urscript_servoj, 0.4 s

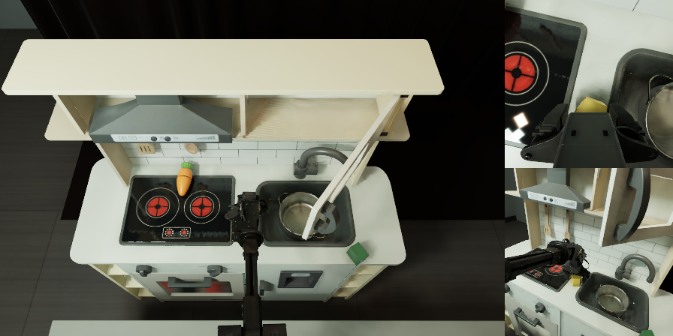R joints 0 2 16 5 51 -14, 349 7 25, 35 6 -93, 19 -98 1, 50. Camera 0 0 837, 51 -2 -86, -3 -100 0
servoj([-0.0055, 0.0408, 0.2857, 0.0842, 0.8907, -0.2393])
rq_move(3)

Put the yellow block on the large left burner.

servoj([-0.0054, 0.0501, 0.2891, 0.0842, 0.8848, -0.2393])
rq_move(94)
